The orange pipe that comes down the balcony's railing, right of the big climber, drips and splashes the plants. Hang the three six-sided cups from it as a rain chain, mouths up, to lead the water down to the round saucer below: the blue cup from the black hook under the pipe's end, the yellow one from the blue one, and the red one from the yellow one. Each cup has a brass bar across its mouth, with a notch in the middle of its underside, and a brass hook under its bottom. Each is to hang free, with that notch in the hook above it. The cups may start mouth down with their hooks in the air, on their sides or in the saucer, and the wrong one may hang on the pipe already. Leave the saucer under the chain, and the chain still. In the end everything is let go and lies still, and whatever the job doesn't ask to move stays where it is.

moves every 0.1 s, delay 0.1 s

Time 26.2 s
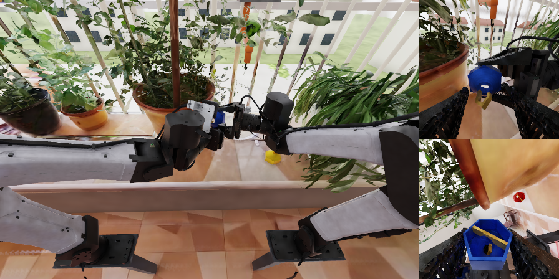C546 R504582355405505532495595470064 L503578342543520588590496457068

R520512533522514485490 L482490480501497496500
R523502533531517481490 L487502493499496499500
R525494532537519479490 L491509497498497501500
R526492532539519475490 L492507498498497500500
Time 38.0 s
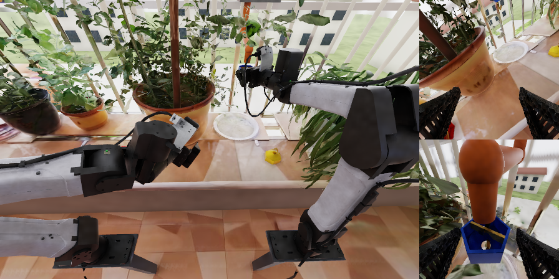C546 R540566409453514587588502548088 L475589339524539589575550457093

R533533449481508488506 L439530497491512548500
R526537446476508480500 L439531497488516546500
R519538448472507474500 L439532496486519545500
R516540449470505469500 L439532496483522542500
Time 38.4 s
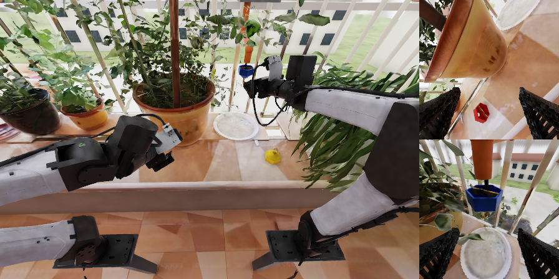C546 R547574396461534586591497542093 L455597341509556582543572446093

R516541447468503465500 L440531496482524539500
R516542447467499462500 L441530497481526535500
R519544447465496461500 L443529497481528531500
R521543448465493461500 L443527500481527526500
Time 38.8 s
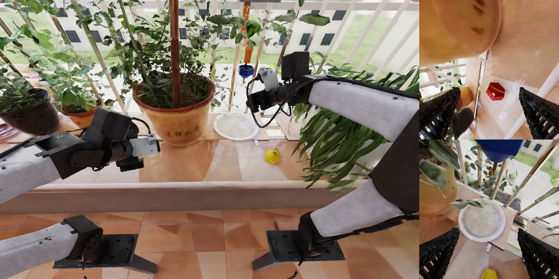C546 R549586385477566571587482545093 L431606343496572570509570429093

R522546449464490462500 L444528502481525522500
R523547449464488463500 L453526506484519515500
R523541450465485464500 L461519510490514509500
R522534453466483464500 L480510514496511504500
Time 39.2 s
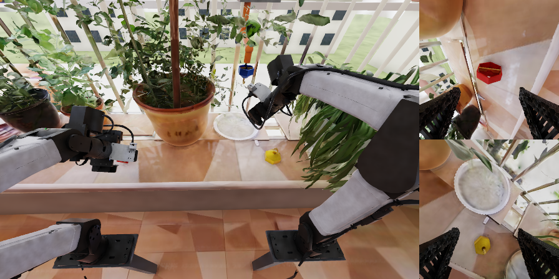C546 R553600375496589545574472561093 L411617344489584553490552415093

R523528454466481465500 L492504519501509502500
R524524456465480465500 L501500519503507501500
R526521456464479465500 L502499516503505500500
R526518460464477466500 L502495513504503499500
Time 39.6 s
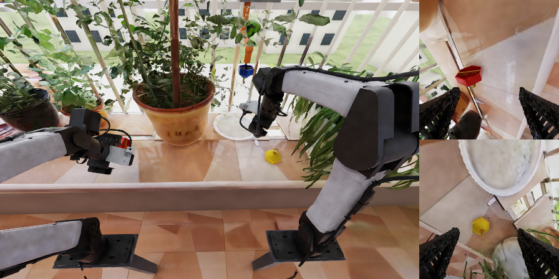C546 R557611369517596520553473581093 L408622346490587549484547413093

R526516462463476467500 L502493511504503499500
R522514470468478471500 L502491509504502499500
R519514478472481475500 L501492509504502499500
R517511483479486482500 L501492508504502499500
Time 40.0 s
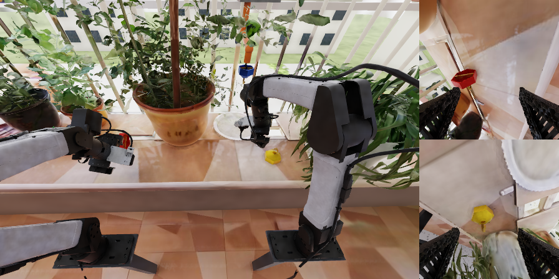C546 R560623364539592500529488595093 L409622346491586550483548414093

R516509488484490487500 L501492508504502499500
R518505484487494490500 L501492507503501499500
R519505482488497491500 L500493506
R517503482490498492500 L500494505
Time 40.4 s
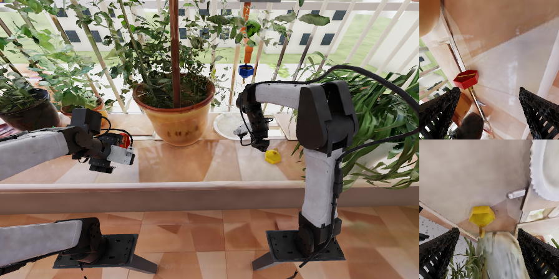C546 R562626364542591497523492597093 L409622348492586551482549415093

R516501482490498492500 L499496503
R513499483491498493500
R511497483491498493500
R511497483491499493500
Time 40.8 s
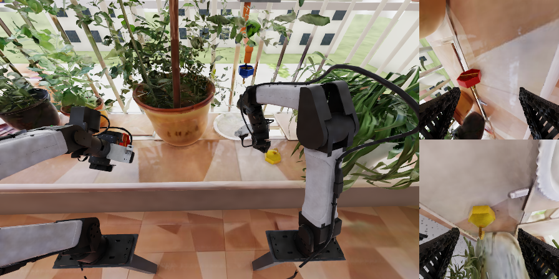C546 R563627364543590497523493597093 L409621348493585552483550415093

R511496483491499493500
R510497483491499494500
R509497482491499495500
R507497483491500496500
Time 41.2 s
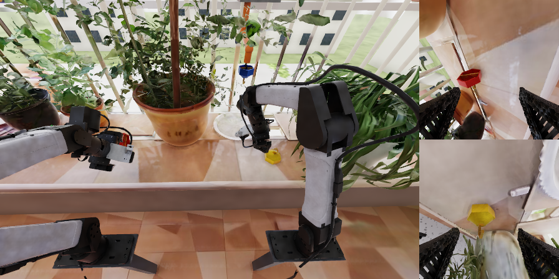C546 R565627363546588495522494597093 L409620348493585552483550415093

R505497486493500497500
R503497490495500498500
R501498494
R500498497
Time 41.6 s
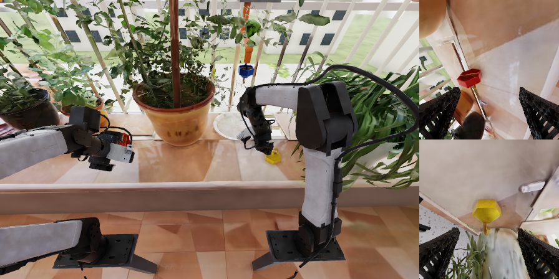C546 R566626360548587490522499598093 L409620348493585552483550415093

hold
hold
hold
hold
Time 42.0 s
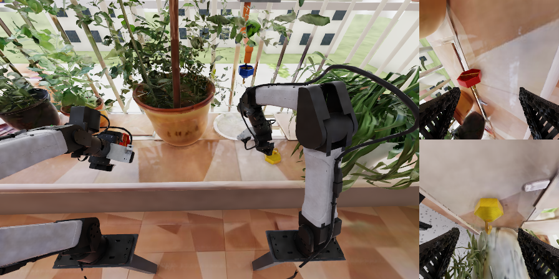C546 R566626359549587489522500598093 L409620349493585552483551415093

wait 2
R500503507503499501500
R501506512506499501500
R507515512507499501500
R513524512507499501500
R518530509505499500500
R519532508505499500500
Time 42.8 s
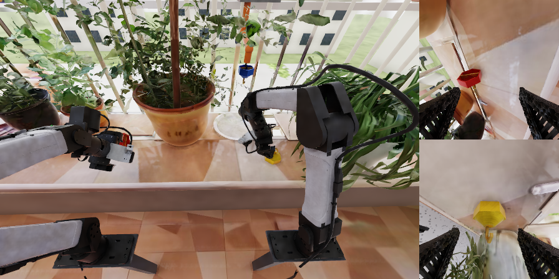C546 R570633358549586488522501598093 L409620348493585552483551415093

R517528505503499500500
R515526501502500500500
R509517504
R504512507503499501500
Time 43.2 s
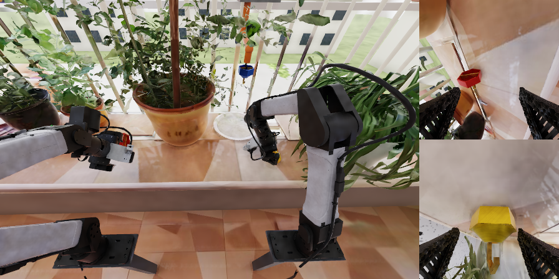C546 R575640355550585486522503597093 L409620349493585552483551415093

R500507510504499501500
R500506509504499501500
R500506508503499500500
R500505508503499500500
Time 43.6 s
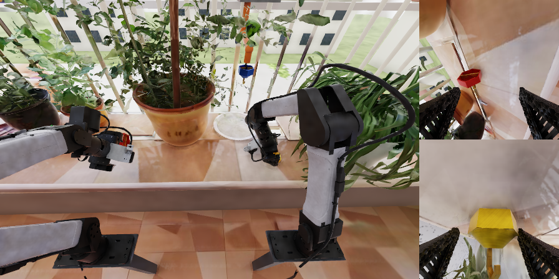C546 R575640356550586487522502598093 L409620349493585552483551415093

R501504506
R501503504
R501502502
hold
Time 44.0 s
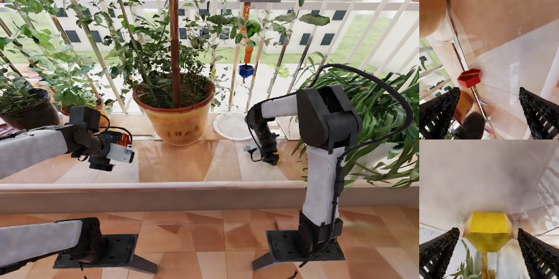C546 R575641358550586490521500598093 L409620349493585552483551415093

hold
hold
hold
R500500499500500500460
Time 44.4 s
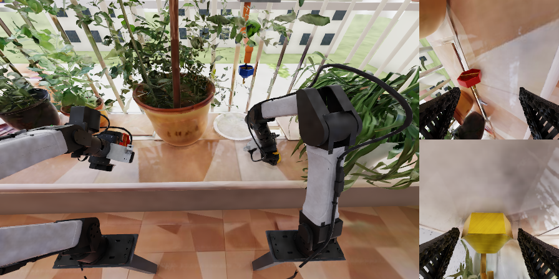C546 R575642358550586490521499598093 L409620349493585552483551415093

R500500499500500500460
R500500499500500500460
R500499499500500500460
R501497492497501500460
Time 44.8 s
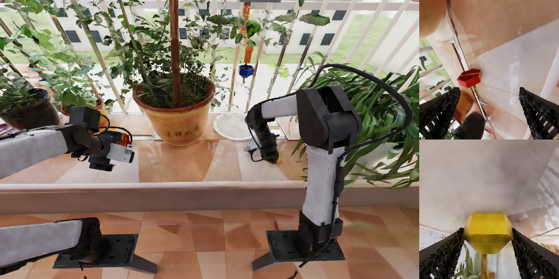C546 R575642358550586490521500598073 L409620348493585552483550415093

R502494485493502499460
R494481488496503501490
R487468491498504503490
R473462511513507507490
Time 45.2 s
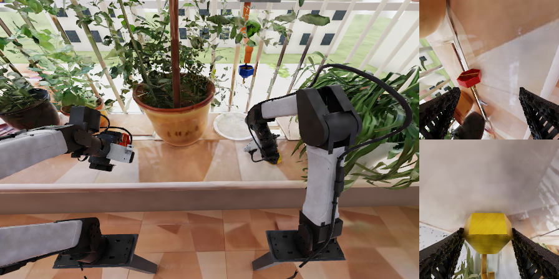C546 R576641355551585486522503598073 L409621348493585552483550415093

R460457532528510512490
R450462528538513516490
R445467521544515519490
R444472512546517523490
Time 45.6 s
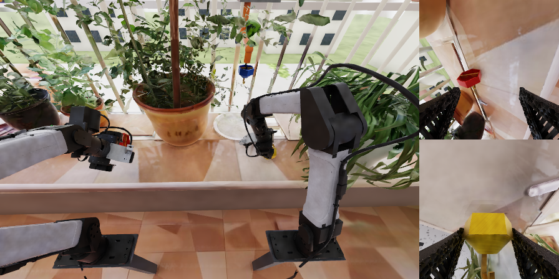C546 R566633361544589505529480594073 L409621348493585552483550415093

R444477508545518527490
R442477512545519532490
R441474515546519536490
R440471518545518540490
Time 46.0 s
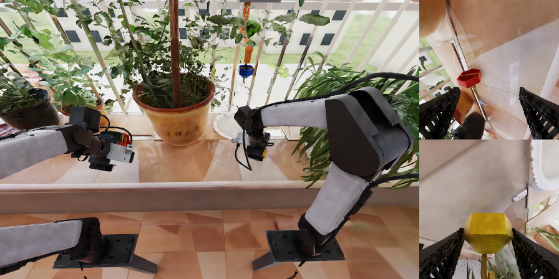C546 R553632356532590531546457577073 L409621348493585552483550415093

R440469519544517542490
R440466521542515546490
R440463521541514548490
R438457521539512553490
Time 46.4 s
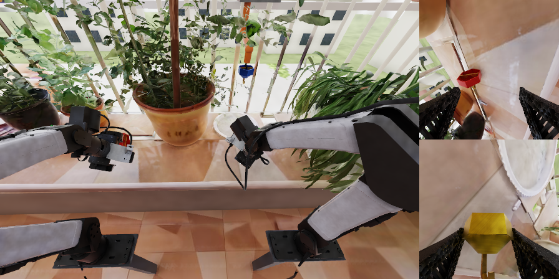C546 R542632355513582556568452555073 L409621348493585552483550415093

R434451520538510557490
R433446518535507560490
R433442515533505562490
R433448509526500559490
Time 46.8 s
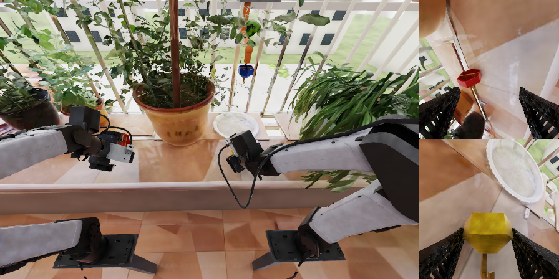C546 R530632354491567574587469538073 L409621348493585552483550415093

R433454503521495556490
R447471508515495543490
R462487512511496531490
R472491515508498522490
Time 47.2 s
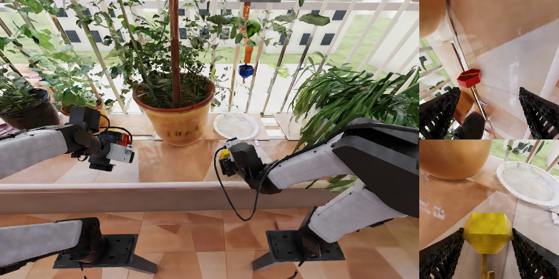C546 R520635353473555579593493537073 L409621348493585552483550415093

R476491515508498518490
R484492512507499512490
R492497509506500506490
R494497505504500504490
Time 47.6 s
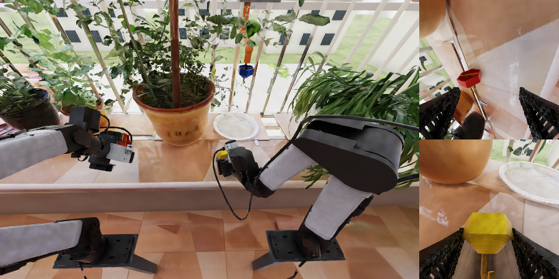C546 R518636356470549582594498535073 L409621348493585552483550415093

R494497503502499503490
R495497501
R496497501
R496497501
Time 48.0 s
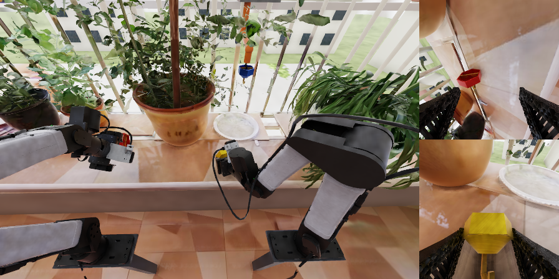C546 R517636356470547583594499535073 L409621348493585552483550415093

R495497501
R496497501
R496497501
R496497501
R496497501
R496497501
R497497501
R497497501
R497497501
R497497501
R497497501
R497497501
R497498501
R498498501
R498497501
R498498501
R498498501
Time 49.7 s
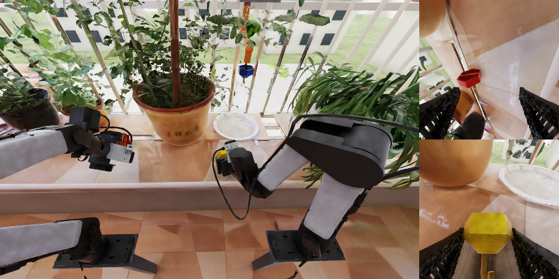C546 R517636356469547583594499535073 L409621348493585552483550415093

R498498501500500501520 L501500502499499496500
R498498501501500501520 L501500504498498492500
R499498501501500501518 L489494521498494488500
R501498501 L480487537499489483500
